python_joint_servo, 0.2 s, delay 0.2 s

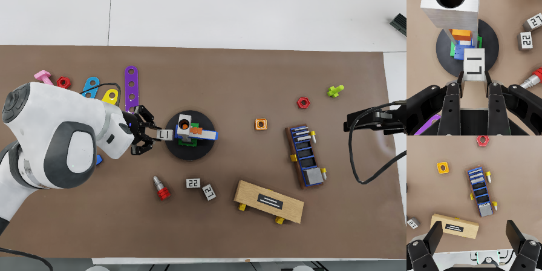R joints 5 -2 0 -96 0 94 10, 544 -358 333, 0 1 -100, -8 -100 -1, 88. L joints -43 8 22 -113 -35 124 93, 559 139 154, 0 -45 -89, -100 2 -1, 32. Camera 459 9 765, 16 -2 -99, 0 -100 2
right.servo_j([0.079, -0.040, -0.007, -1.673, 0.001, 1.635, 0.177])
right.gripper.move(0.088)
left.servo_j([-0.747, 0.146, 0.385, -1.977, -0.613, 2.159, 1.624])
left.gripper.move(0.032)

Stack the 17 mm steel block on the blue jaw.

left.servo_j([-0.722, 0.337, 0.360, -1.833, -0.673, 2.131, 1.723])
left.gripper.move(0.000)
